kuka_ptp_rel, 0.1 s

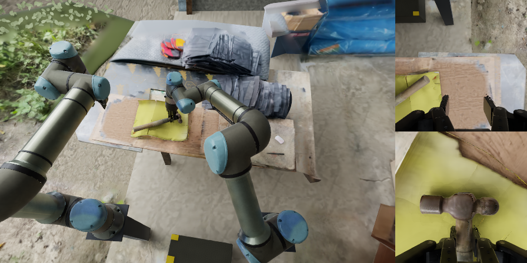R joints 120 -46 71 -116 -81 273, 557 149 40, -8 14 -99, -88 -48 0, 23. L joints 82 -95 102 -98 -90 -1, 466 450 275, 0 1 -100, 11 99 1, 52. Camera -106 -37 1087, 49 2 -87, 5 -100 0

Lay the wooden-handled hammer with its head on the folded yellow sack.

R: PTP_REL {A1 0.00, A2 0.00, A3 -0.01, A4 0.05, A5 0.00, A6 0.01}
R: GRIP(4.0)
L: GRIP(52.5)
